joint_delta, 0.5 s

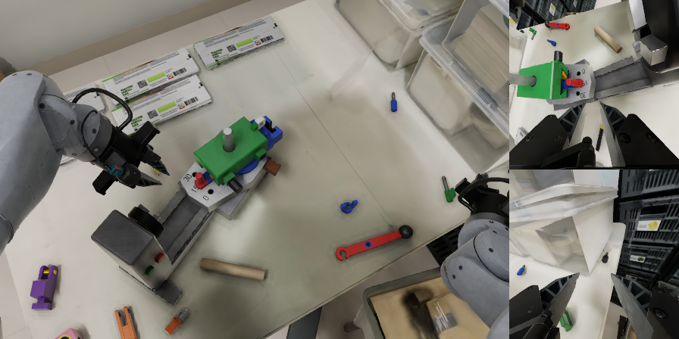R joints -142 -60 106 -118 63 -16 -57, 209 -545 67, 40 -80 -45, -91 -38 -15, 51. L joints 5 -77 22 -42 -15 -57 -55, 503 13 112, -19 -46 -87, -24 88 -41, 20. Camera 117 23 809, 41 -21 -89, -47 -89 0

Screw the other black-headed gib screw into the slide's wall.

R517520484581445483497501 L500500500500500500500501
